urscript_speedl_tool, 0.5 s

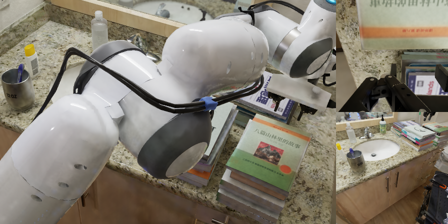R 378 657 724, 8 99 12, -87 1 49, 60. Camera 813, 6 68 73, 100 -8 0

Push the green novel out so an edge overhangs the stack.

speedl(in_tool([0.005, -0.006, 0.024, 0.00, 0.00, 0.00]), a=5)
rq_move(81)
